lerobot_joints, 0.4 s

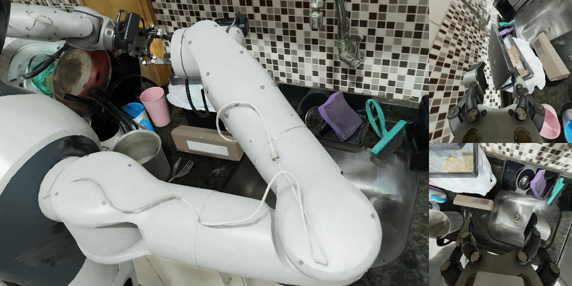R joints 6 -12 24 -134 1 39 71, 399 -225 254, 61 21 -77, 31 -95 -1, 110. L joints 139 46 -133 -99 40 -11 27, 492 43 255, 31 -89 -35, -74 0 -67, 51. Camera -140 -598 731, 54 50 -68, 51 -83 -21
{"right_j1.pos": 6.1, "right_j2.pos": -12.3, "right_j3.pos": 24.2, "right_j4.pos": -134.0, "right_j5.pos": 0.8, "right_j6.pos": 39.0, "right_j7.pos": 71.2, "right_grip.pos": 91, "left_j1.pos": 139.4, "left_j2.pos": 46.4, "left_j3.pos": -132.9, "left_j4.pos": -98.8, "left_j5.pos": 39.8, "left_j6.pos": -11.3, "left_j7.pos": 26.7, "left_grip.pos": 42}

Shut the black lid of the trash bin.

{"right_j1.pos": 6.9, "right_j2.pos": -12.3, "right_j3.pos": 23.2, "right_j4.pos": -133.9, "right_j5.pos": 1.0, "right_j6.pos": 39.0, "right_j7.pos": 71.0, "right_grip.pos": 91, "left_j1.pos": 139.9, "left_j2.pos": 46.6, "left_j3.pos": -132.2, "left_j4.pos": -99.4, "left_j5.pos": 44.7, "left_j6.pos": -8.1, "left_j7.pos": 28.3, "left_grip.pos": 42}
